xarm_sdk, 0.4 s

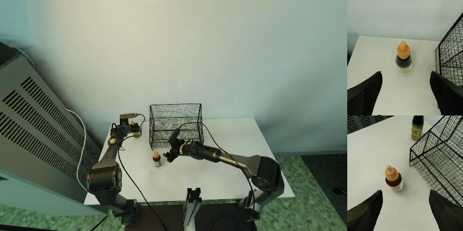R 262 95 206, 39 58 -71, 83 -56 0, 69. L 431 339 207, 68 7 -73, 9 -100 -2, 70. Camera -129 56 930, 67 1 -75, -3 -100 -3
right.set_servo_cartesian([262.1, 94.8, 205.6, -179.7, -44.8, 55.4])
right.set_gripper_position(587)
left.set_servo_cartesian([431.0, 338.7, 207.2, -178.7, -43.2, 4.1])
left.set_gripper_position(600)

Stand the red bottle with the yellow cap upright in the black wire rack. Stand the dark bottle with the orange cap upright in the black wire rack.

right.set_servo_cartesian([253.4, 119.0, 195.5, -179.9, -43.9, 57.9])
right.set_gripper_position(582)
left.set_servo_cartesian([449.1, 344.4, 202.7, -179.8, -43.5, 6.1])
left.set_gripper_position(596)
